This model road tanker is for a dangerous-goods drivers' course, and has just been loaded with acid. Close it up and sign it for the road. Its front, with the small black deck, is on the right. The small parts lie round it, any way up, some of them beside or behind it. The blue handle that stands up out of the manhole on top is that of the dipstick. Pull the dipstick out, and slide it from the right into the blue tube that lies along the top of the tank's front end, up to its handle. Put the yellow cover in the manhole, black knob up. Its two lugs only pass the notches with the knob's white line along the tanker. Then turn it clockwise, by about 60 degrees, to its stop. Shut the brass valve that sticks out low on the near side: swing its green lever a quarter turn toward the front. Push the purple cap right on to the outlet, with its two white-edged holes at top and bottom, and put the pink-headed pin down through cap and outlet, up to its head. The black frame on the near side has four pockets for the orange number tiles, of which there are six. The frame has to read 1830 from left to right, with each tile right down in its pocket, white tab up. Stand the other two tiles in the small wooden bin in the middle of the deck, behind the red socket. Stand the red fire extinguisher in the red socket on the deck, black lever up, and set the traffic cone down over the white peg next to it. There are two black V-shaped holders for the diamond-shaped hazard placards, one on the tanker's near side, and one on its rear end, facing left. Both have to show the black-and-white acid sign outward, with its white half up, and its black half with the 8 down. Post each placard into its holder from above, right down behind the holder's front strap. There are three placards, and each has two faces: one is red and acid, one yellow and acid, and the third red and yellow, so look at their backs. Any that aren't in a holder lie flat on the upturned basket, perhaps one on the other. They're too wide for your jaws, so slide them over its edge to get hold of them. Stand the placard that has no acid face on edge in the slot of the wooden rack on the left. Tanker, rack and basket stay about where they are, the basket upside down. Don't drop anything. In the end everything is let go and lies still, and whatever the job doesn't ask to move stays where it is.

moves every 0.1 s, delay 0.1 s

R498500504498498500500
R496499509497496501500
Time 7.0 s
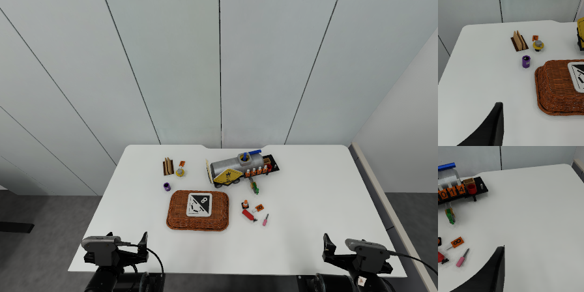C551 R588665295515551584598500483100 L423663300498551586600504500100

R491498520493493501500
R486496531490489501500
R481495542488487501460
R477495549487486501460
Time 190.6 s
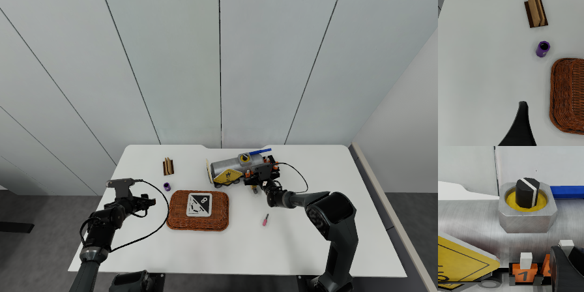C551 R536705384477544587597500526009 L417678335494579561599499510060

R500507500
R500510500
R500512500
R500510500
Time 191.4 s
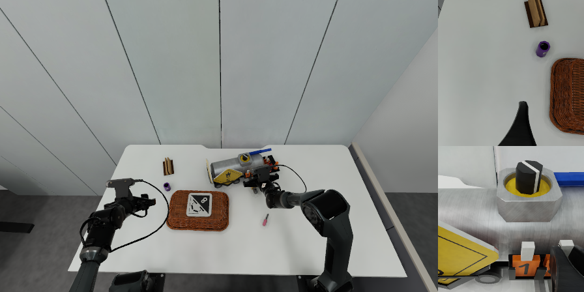C551 R536709384478545586597500525009 L417678335494579561599499510060

hold
R500500500501499500514
R500500500501499500509
R500500500501500500506
hold
R498499498
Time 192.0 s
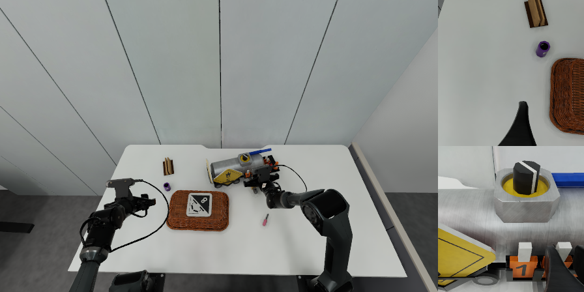C551 R536710385478544587597500525018 L417678335494579561599499510060

R498500498
R499500498
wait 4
R501497494 L500502503499498497500
R502494489 L500504505497495495500
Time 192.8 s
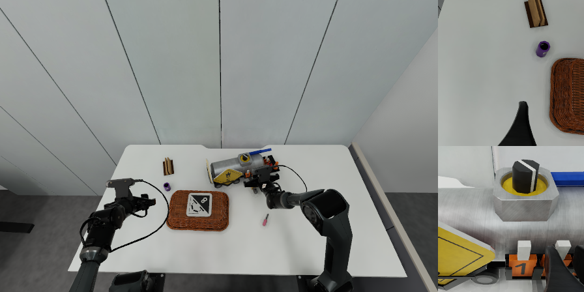C551 R537710384478544587597500525018 L417678335494579561599499511060

R505488478 L499508513493487487492
R507482471 L499512519489479480492
R516474462498499502500 L499516524485472474495
R523469457495499503500 L500519526484467471500
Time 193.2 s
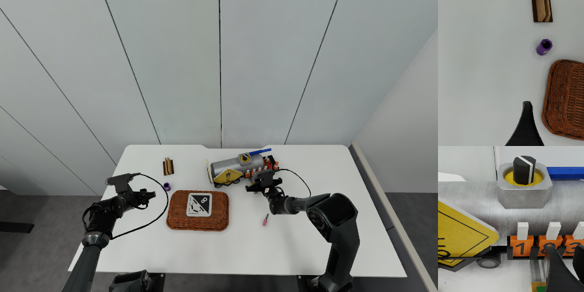C551 R538707376478545586597500525018 L416681340497585552596488525053

R532467456490500505540 L500520528483464470500
R539469458486501506540 L500521529483463471500
R546472460483502504528 L501521530483462472500
R550474459482503502508 L501521530483461473500
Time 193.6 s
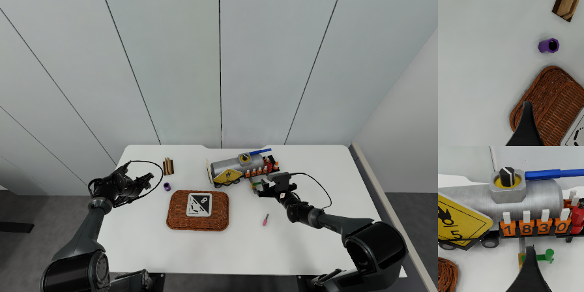C551 R549694362475551582597509524055 L416689349507593535571471564053

R554478457482506498500 L502522530482460473500
R557480455482509494500 L502523530482460474500
R559481454482512491500 L504525531481460475500
R561480455483515490500 L504527532481460475500
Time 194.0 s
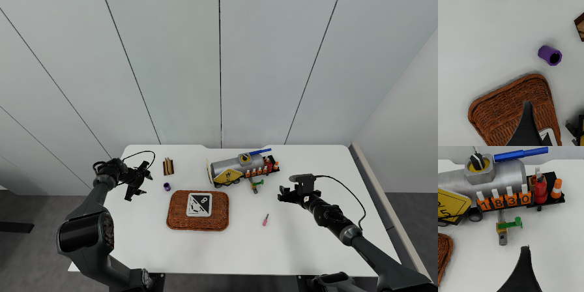C551 R565685348481566573598512514059 L416697360520596522527473592053

R554482460486515490500 L507531533481460476500
R546485465488514491500 L509535532481462477500
R534489474492511493500 L513538526486471483500
R525491481494509495500 L517539520490480488500
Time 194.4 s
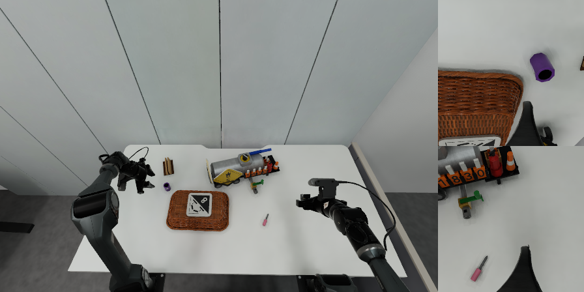C551 R581680335498577564600503499059 L417709372534593514480492598053

R515494490497505497500 L516529513495489493500
R509495496498503498500 L514519510499495496500
R506495499 L509507507501498498500
R505495500 L506501504
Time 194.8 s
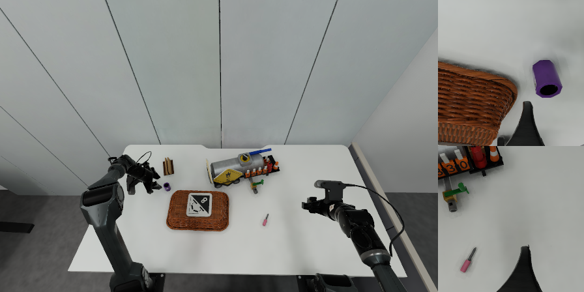C551 R585679332503579561600501494059 L420719375539591512468501595053

R505496500 L505498502
R505496500 L505498501
R504497500 L505498501
R503498500 L505498501
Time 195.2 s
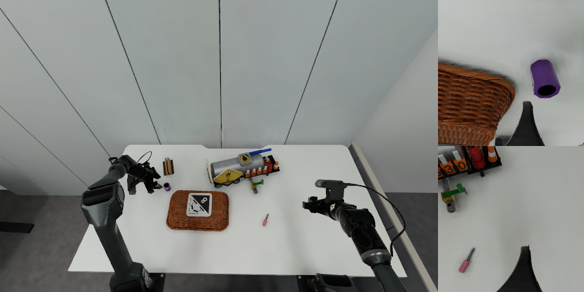C551 R585678332504579561600500493059 L420720376539591513467501594053

L504498501
L502499500
hold
hold
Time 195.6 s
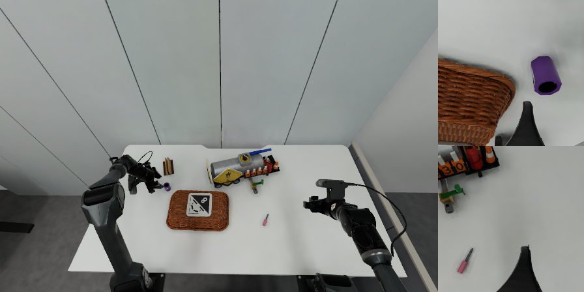C551 R586678332505580560600500492060 L421719376540591513467501594053

hold
L503505501
L505511502500502500500
L509520503
L511527503
L511527503
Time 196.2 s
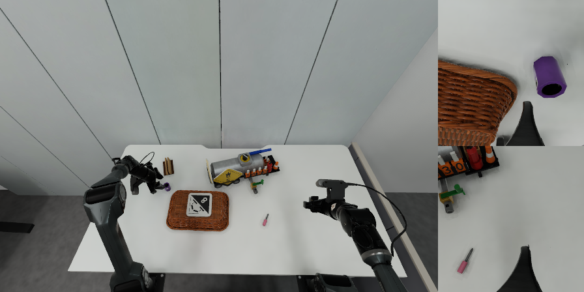C551 R586678332505580560600500492060 L423723376540591513468501595053

L510525502
L508521501
L506517500
L504512499
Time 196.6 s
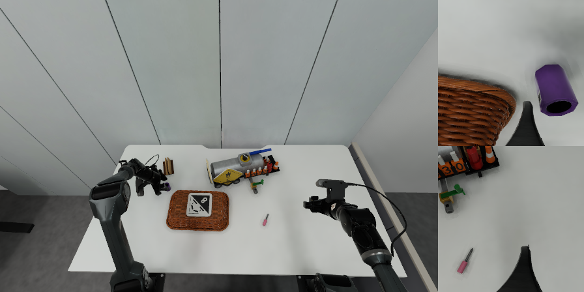C551 R586678332505580560600500492060 L426729378540591513468500595053

L502507498
L501505497
L500504497
L500504497
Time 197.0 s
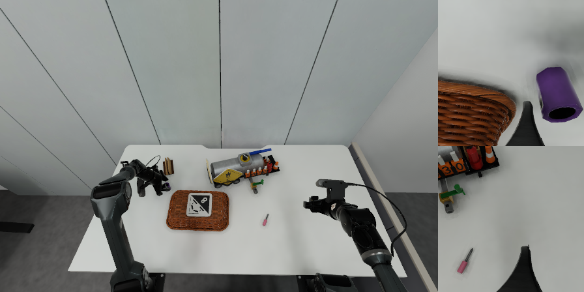C551 R586678332505580560600500492060 L427731378540591513468500595053

L500504497
L500503498
L500502499
L500501499499500500460
L500501500500500500460
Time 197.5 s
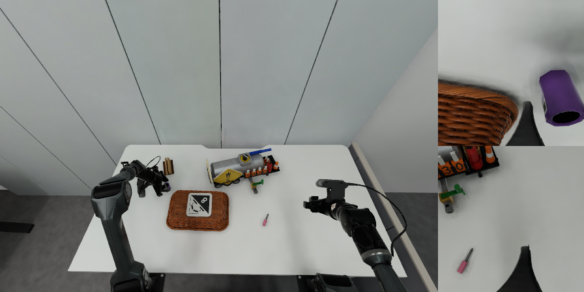C551 R586678332505580560600500492060 L427732378540591513468501595046

L500500500500500500462
L500500500500501500471
L500500500500500500471
L500500500500500500471
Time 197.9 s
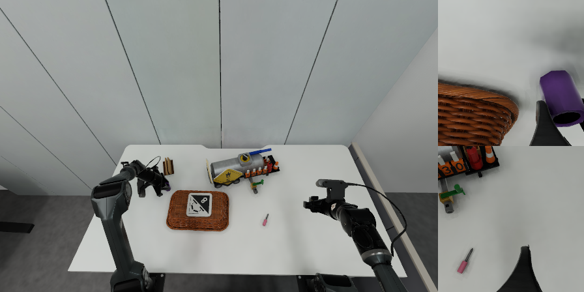C551 R586678332505579561600500492060 L427732378540591513468501595030

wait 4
R500498504504498498500 L500492500
R499497507507497495500 L500485500
R496491516515491490479 L501472499501503502490
R492488522522486485479 L501459499502506503490
R480483527528479484489 L503458498508515510490
R469480529532473484500 L504463497512524515490
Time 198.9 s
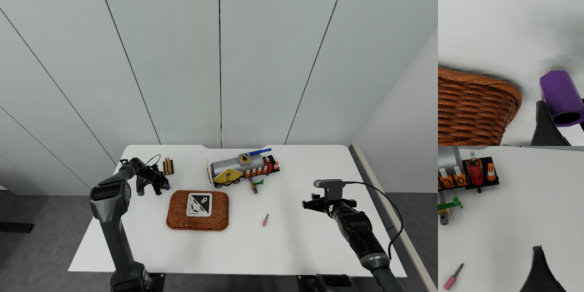C551 R586675337507568573599488501039 L428726377539591512472500596030

R454481525530467488500 L506471496516533520490
R442484520527462491500 L506477495517538524490
R431492510519458496500 L506481497519541525490
R422500501512453500500 L507481499519542525490
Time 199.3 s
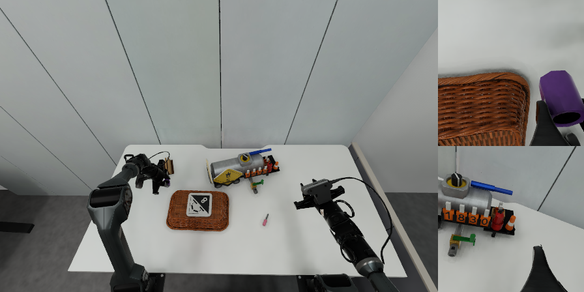C551 R573668346487540591591469527039 L431718374526596514509484598030

R420511487502451504500 L508481501519543524490
R422517478496451507500 L509480502519544524490
R427518469490452509500 L510480503520544524490
R432517465486453509500 L512479504520544524490
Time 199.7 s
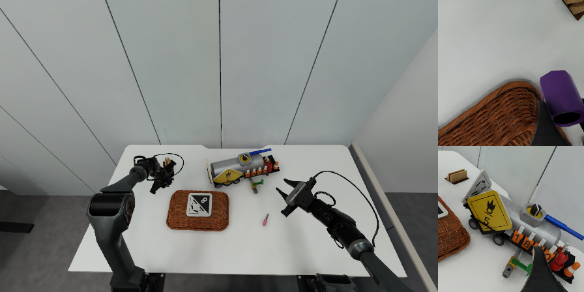C551 R549672344441535573566470569039 L434714373511597523558475577030

R436516462484456509500 L515478504520544523490
R439517461482458509500 L517477505520544523490
R444516471486469507500 L519477505520544523490
R450515483490480505500 L521476505520544522490
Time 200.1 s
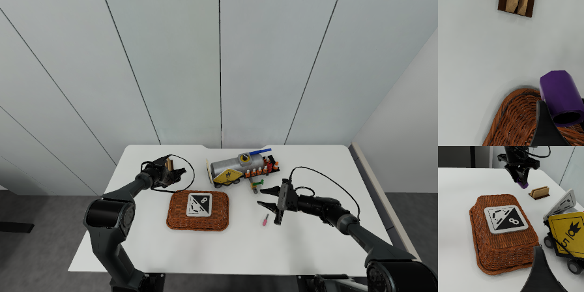C551 R529677334412537531529488595039 L439710372504593537592482535030

R464512493495491503500 L524476504521544522490
R475508499498497502500 L526475503521544522490
R487505501 L529474501522544521490
R493503501 L532474500523545521490
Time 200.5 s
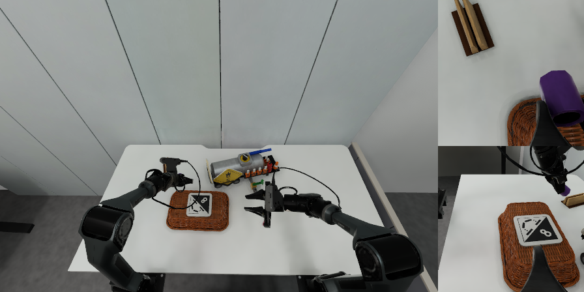C551 R518680331408535518517494598039 L447705372506585552599503484030

R496502500 L534474499523545520490
R497502500 L537474497524544520490
R497502500 L539473494525544519490
R498501500 L540473492525543518490
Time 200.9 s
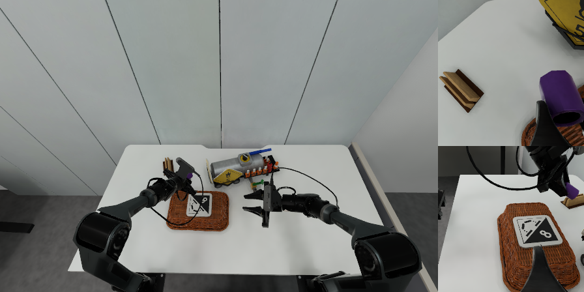C551 R517681331408535518517494598039 L457700370518575564576531443030

L542473488526543518490
L544474485526543517490
L545475481528544516490
L546475478528543515490
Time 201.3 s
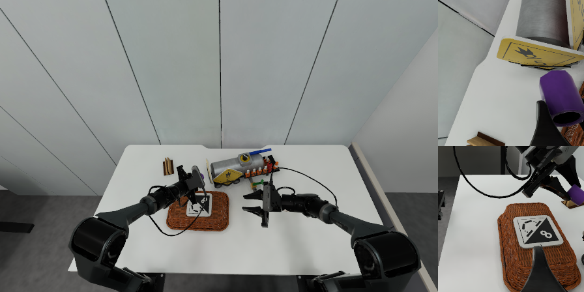C551 R516681331408535518517495598039 L470695366537563568534559427030

L547476474529543514490
L546476471529543513490
L545477466530543511490
L544478462530543510490
